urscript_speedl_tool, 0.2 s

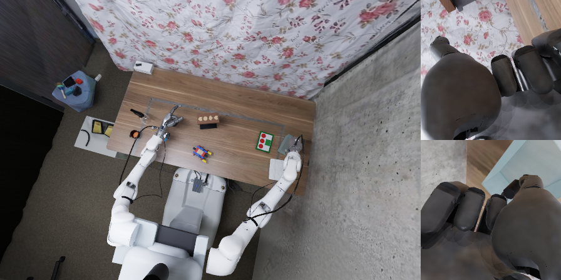R 562 1222 213, 30 95 -7, -53 11 -84, 29, tips -27 -150 234, -25 -187 233, 0 -139 141, 17 -145 132, 34 -150 121. L -189 1149 410, 98 -10 20, -14 40 90, 97, tips -55 117 234, -58 232 229, -8 139 139, 10 147 132, 30 150 125. Camera 1305, 0 98 20, 100 0 0

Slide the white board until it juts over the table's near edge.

speedl(in_tool([0.013, -0.004, -0.041, -0.01, 0.01, 0.00]), a=5) # right
rq_move(170) # right
set_thumb([0.000, 0.000, 0.000]) # right
set_index([0.000, 0.000, 0.000]) # right
set_middle([0.000, 0.000, 0.000]) # right
set_ring([0.000, 0.000, 0.000]) # right
set_little([0.000, 0.000, 0.000]) # right
speedl(in_tool([0.000, 0.000, 0.000, 0.00, 0.00, 0.00]), a=5) # left
rq_move(0) # left
set_thumb([0.000, 0.000, 0.000]) # left
set_index([0.000, 0.000, 0.000]) # left
set_middle([0.000, 0.000, 0.000]) # left
set_ring([0.000, 0.000, 0.000]) # left
set_little([0.000, 0.000, 0.000]) # left
